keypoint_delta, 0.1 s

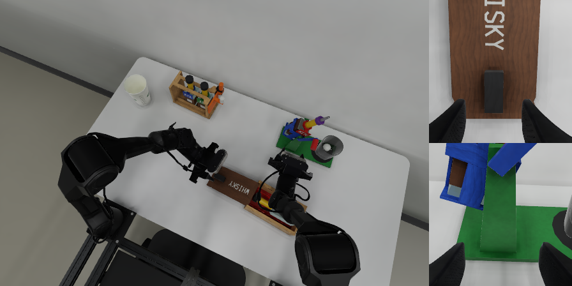R 276 805 248, 36 43 83, 92 -3 -39, 59. L 0 810 185, 47 84 -26, -50 1 -86, 42. Camera 869, 0 94 34, 100 0 0

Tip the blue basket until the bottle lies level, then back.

R498509507495506499503510494 L500500500
